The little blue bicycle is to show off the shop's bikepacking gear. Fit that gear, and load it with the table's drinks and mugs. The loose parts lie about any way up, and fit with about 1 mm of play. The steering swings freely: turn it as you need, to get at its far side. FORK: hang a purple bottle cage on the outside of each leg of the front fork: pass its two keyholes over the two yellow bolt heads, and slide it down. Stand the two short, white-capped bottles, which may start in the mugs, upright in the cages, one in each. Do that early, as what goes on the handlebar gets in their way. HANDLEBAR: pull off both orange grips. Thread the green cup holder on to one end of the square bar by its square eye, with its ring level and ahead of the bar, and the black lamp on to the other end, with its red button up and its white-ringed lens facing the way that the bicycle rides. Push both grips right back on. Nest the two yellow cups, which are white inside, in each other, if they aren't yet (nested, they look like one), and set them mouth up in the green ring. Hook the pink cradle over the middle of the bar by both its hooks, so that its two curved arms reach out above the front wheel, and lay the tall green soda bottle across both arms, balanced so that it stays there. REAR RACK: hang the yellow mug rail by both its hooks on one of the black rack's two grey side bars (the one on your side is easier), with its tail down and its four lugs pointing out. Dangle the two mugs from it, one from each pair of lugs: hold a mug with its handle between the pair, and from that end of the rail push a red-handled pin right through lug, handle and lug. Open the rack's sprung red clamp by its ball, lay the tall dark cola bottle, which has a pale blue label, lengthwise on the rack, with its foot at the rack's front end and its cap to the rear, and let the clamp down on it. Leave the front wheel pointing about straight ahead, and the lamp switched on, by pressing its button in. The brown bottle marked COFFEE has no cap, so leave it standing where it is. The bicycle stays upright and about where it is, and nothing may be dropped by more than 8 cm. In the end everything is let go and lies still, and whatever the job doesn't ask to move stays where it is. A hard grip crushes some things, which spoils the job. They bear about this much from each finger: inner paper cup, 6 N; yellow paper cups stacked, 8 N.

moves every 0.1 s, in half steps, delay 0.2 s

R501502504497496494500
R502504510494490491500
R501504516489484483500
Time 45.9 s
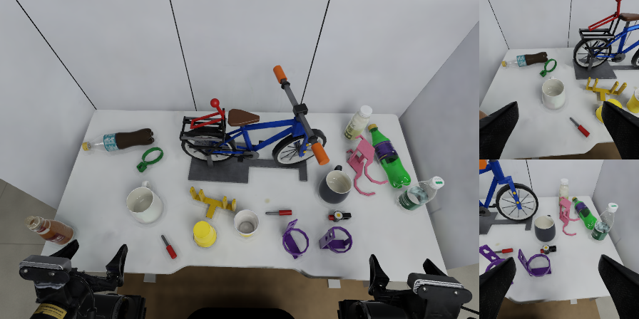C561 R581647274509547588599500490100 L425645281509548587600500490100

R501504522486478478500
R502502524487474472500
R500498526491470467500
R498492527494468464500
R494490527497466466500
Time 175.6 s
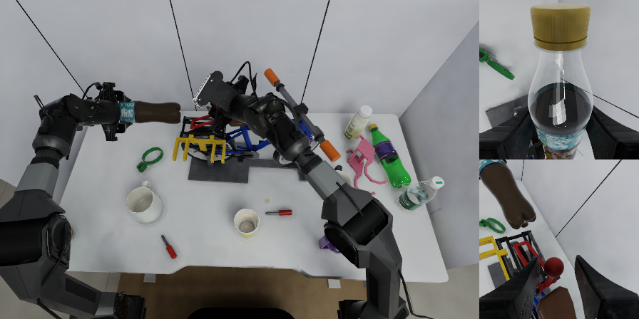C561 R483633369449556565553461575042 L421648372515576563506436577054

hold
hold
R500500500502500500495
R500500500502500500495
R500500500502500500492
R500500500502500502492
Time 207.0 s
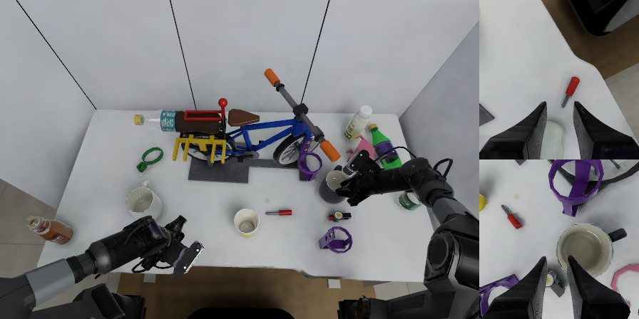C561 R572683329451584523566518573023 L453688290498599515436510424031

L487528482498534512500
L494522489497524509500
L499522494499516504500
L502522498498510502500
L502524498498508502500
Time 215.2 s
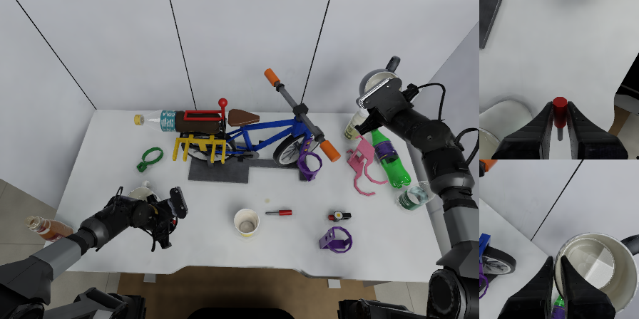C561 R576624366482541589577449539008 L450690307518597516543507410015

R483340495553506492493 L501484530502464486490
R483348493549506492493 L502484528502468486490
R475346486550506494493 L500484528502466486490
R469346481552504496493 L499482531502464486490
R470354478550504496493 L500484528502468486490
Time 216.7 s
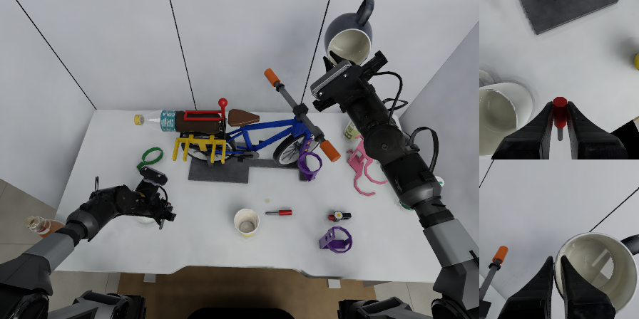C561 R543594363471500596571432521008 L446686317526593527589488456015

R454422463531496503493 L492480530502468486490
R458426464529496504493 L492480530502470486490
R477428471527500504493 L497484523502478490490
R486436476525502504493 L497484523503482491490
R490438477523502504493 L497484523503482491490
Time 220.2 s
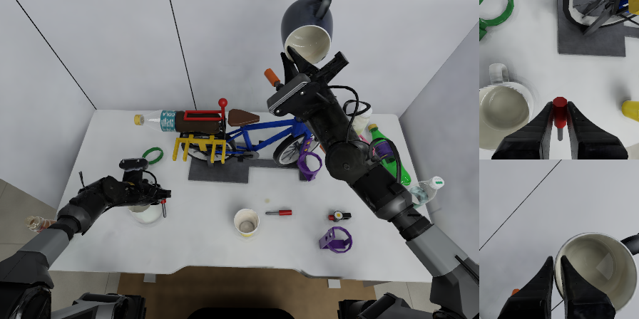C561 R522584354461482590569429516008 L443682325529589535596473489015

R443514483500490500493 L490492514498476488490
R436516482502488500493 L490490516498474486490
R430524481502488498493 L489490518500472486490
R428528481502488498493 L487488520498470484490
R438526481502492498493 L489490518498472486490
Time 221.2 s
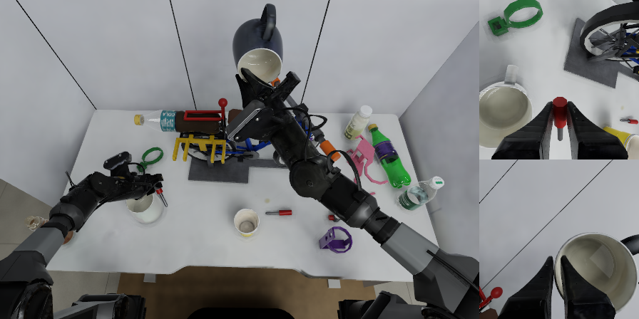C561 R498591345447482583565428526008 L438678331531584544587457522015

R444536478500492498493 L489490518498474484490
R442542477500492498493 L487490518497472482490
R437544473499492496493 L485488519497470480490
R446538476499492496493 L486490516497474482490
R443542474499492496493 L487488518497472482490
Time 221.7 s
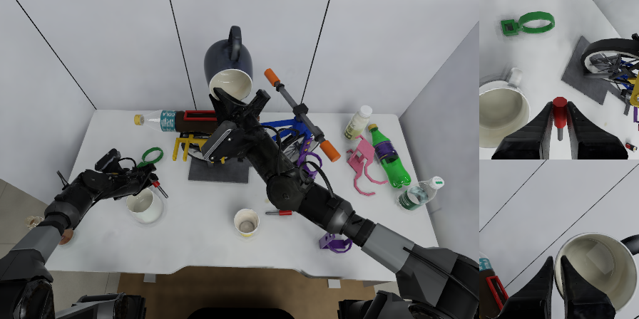C561 R486598340441484579561427531008 L435675334531581549575447539015

R443546474499492496493 L487486518497472480490
R450542476500494498493 L488488516497474482490
R449548474497494496493 L487488518499474482490
R447552472497494496493 L487486518499472480490
R456546475497494496493 L488488516499474482490
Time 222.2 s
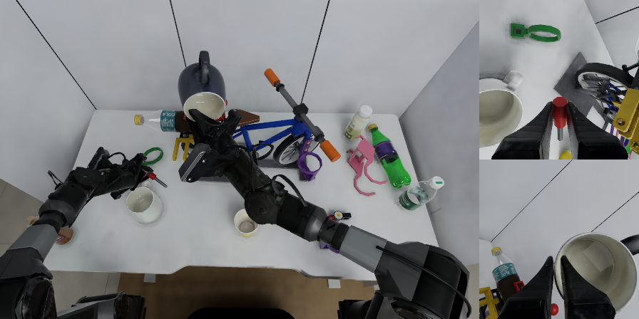C561 R475606335436487576557426536008 L433672338531578554561440552015

R456552475497494496493 L489486518499474480490
R454556475497494496493 L487484518499472478490
R460550478 L489486518499476480490
R459556474497496496493 L489484518499476480490
R459560472497496496493 L489484518499474478490
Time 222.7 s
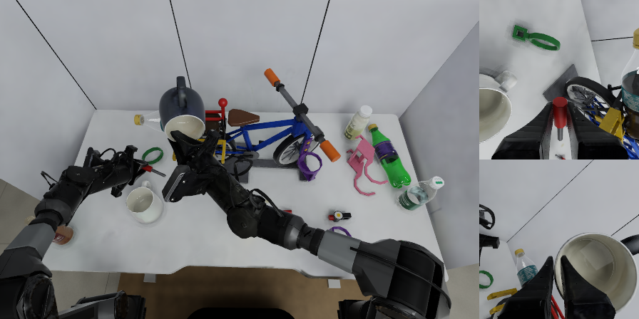C561 R464617329431492572552425541008 L430669341531574560538432563015

R464552477 L490486516499476480490
R466558477497498496493 L494486515499478480490
R466564477495498497493 L496484515499478480490
R473558480495498497493 L498486514499480482490
R475564480495498497493 L512490510500484486490
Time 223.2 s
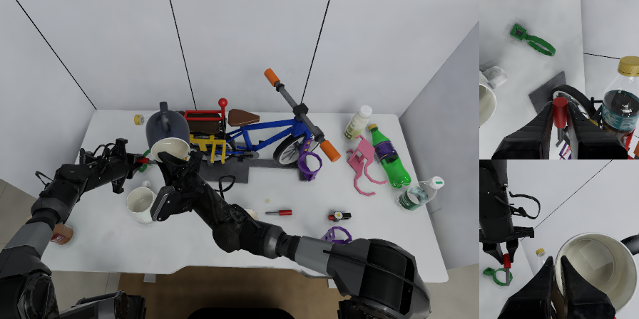C561 R455629323429497570547424545008 L429665345530570565518429568015

R475570482495500497493 L525494506498490490490
R479558485 L529496502499494494490
R481564485497500496493 L522498499
R481568485495502497493 L512498498
R488552488 L508500497
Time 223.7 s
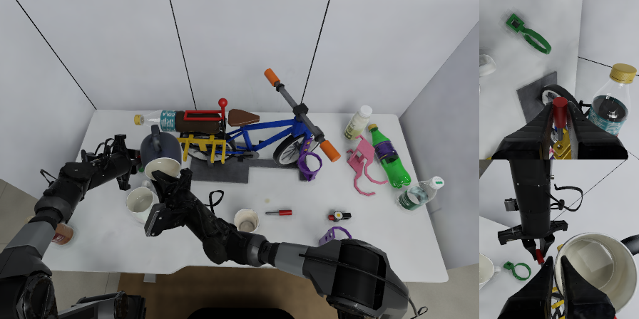C561 R449643319427503569543423548008 L431664347529568568504428570015

R490558487498502498493 L505500495
R490562489498502498493 L505500495
R493568491497504496493 L505500495
R493574491497504496493 L505500495
R497572492497506496493 L503500495
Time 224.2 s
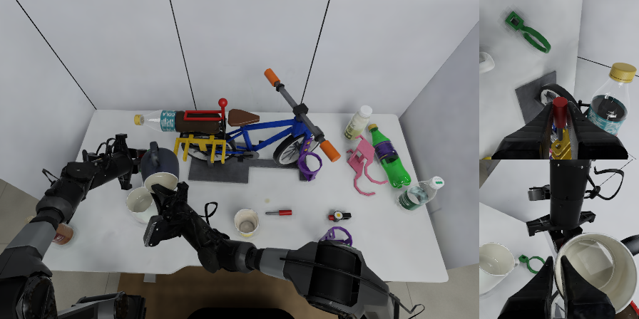C561 R446657317428508569540423550008 L431664347529568568505428570015

R499568496498506498493 L502502498
R504562499498508498493
R506558501498508500493
R507556505498508500493
R509554507498510500493
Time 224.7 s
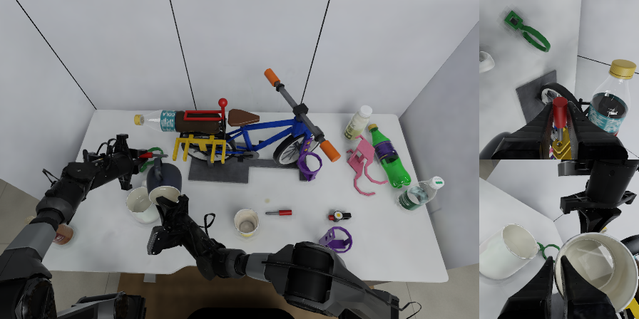C561 R445672316430513571537423552008 L432664346529568568506428569015

R512552510498512502493
R512546512501512504493
R510526511503510506493
R510518513503510506493
R508512515503510506493
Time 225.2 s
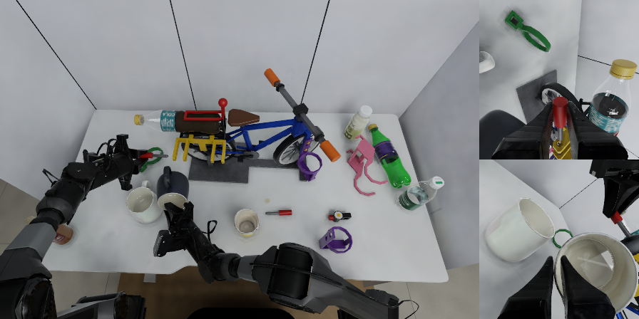C561 R447687318436518574538423551008 L432664346529568567506428569015

R508508515503510508493
R511506517503510508493
R513504518503510508493
R513500520503510508493
R510496515503508506493
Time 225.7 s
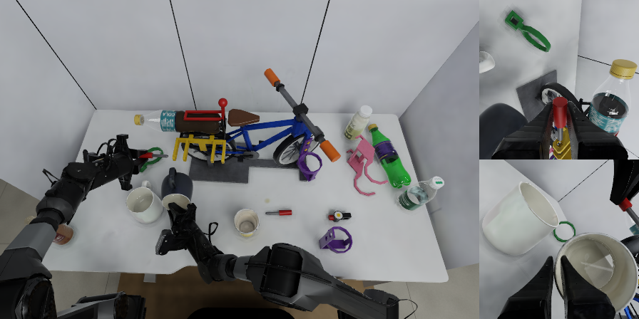C561 R448691320439517577542424549008 L432664346529568567506428569015

R511494517503508508493
R511494520503508508493
R512496522505510507493
R513494518503508506493
R512492514503506506493
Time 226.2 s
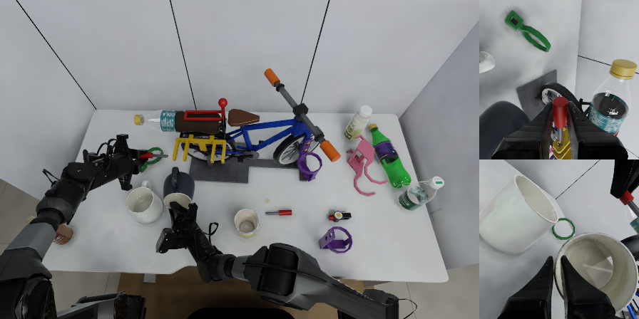C561 R448692321441516579544425548008 L432664346529568567506428569015

R510490511503504504493
R507490509505504503493
R507490507505504503493
R507490507505504503493
R507492505
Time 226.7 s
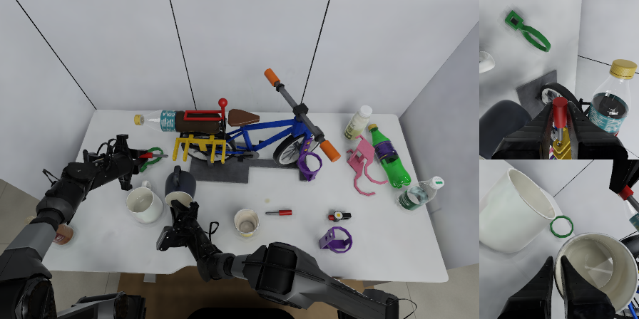C561 R449692322442515580546425547008 L432664346529568567506428569015

R505496505
R503498504
R502502502
hold
hold
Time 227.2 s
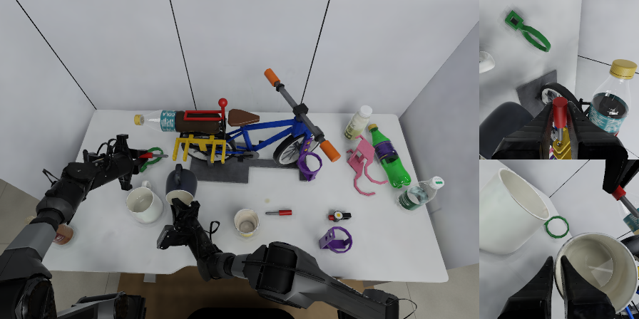C561 R449691323444513581548425545008 L432664346529568567506428569015

hold
R500500498500500502493
R498498500501502506493
R498496500501502508493
R496496499501502508493
R496494499501502508493
R496494499502502510493
R496494499502502510493
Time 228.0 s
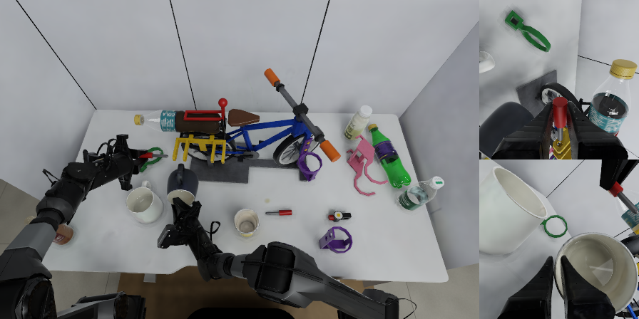C561 R450691324445511583552426544008 L432664346529568567506428569015

R494496499500500510493
R493496497499500508493
R493496495501500508493
R493494495501500508493
R493494495502500510493
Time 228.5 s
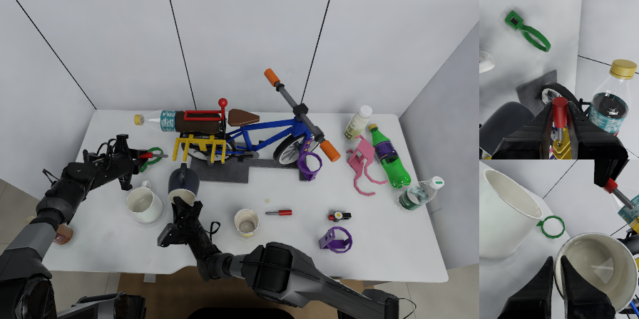C561 R450691325446507584557430543008 L432664346529568567506428569015

R491494493502500510493
R491494493502500510493
R491496491
R493496491
R493496493
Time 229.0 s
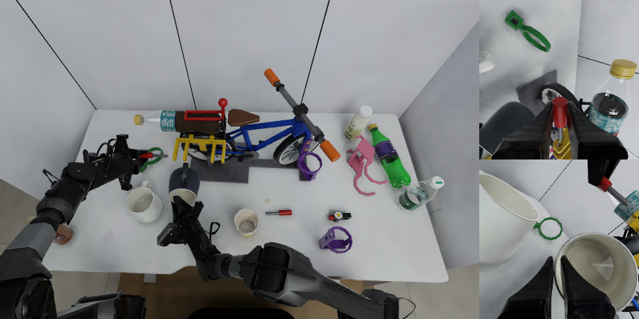C561 R450691325447504585561433541008 L432664346529568567506428569015

R493496493
R493496493
R495498495
hold
hold
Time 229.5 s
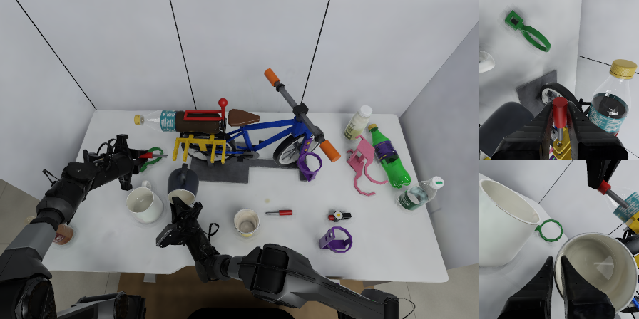C561 R449690324446503584562433542008 L432664346529568567506428569015

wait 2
R500500500500500498493
R500500500499498496493
R502500500501498494493
R502500498499498492493
R502502498498496490493
R504502497498496490493
R504500499498496490493
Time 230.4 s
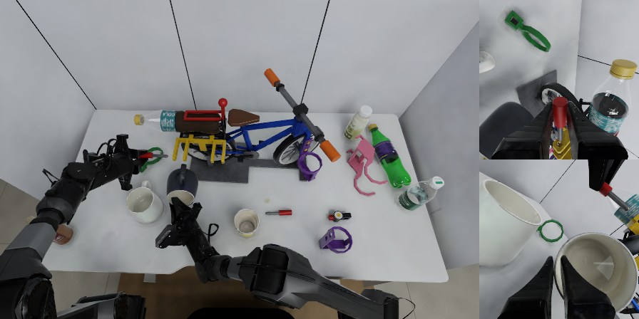C561 R449691324446504584559431542008 L432664346529568567506428569015

R504498497498496490493
R502496498498496490493
R502496498500496490493
R504498499501496492493
R504498499499496492493
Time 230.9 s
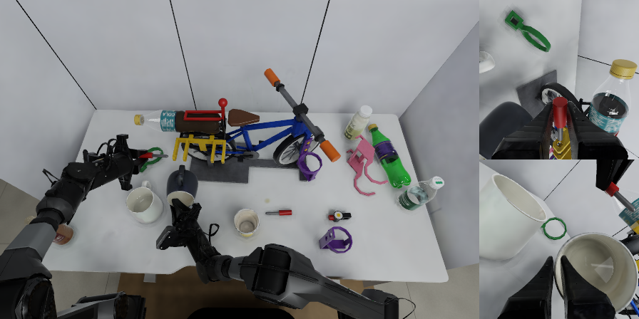C561 R449692323445508583555429543008 L432664346529568567506428569015

R504498499498496490493
R504496499498496490493
R504496501498496490493
R504496501499496492493
R505498503499498494493
